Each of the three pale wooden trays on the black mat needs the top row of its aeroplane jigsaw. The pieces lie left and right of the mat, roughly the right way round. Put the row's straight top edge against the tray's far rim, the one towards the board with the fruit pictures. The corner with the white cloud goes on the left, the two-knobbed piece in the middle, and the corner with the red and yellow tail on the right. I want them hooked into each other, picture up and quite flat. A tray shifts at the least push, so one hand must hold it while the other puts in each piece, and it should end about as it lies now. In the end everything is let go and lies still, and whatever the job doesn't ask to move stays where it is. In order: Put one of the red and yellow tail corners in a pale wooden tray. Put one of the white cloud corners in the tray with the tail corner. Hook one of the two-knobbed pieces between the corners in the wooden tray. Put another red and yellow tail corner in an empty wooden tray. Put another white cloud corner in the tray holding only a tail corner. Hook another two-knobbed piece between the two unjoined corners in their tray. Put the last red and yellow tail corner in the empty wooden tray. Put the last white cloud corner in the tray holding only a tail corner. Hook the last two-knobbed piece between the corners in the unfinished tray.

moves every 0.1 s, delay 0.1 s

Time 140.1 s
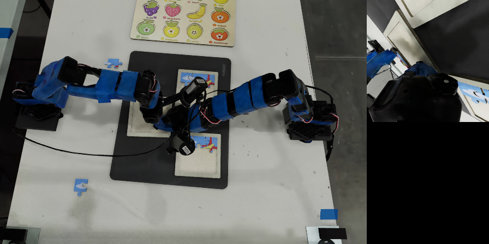C570 R491669309423563495444437554000 L489662316506600500495500400036

R507511496500498495505 L508504516500497498500
R507511496500498495505 L508505517500496498500
R507510496500499496506 L508507516500495497500
R507510496500499495506 L508509511500496496500
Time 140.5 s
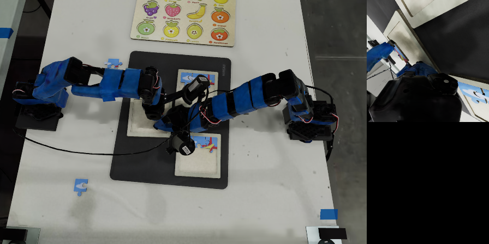C570 R491669309423563495444437554000 L491663320507600500496501400036

R507510496500499495505 L503503501
R507510496500498496505 L503500499
R508511496500498495506 L503501499
R507511496500499495506 L503501499
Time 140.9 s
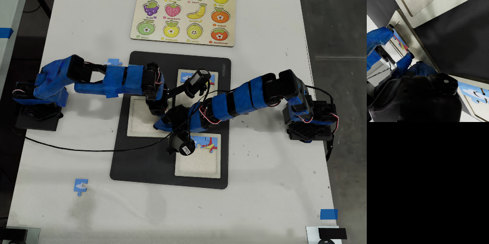C570 R491669309423563494444437554000 L492665322508600500499500400036

R507510496500499496505 L502500498
R507510496500499495505 L502500498
R507510497500499495506 L503498498
R507511496500499495506 L503497498
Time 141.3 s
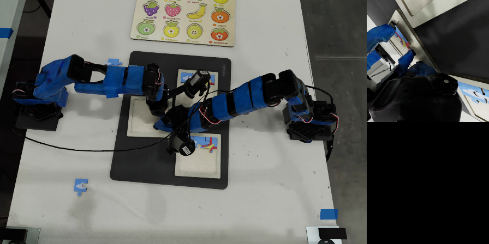C570 R491669309423563494444437554000 L492666322508600500499500400036

R507510496500499496505 L502497498
R507510497500499496505 L502498499
R507511497500499495506
R508511496500499495506 L501499499
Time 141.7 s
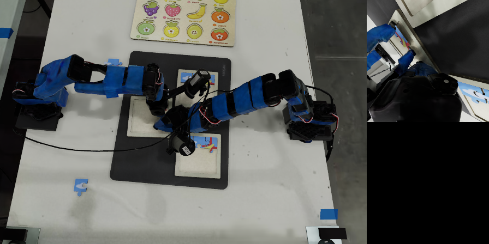C570 R491669309423563494444437553000 L492666322508600500499500400036

R507510497500499495505 L501498499
R507511497500499495505
R507511496500499495506
R507510497500499495506
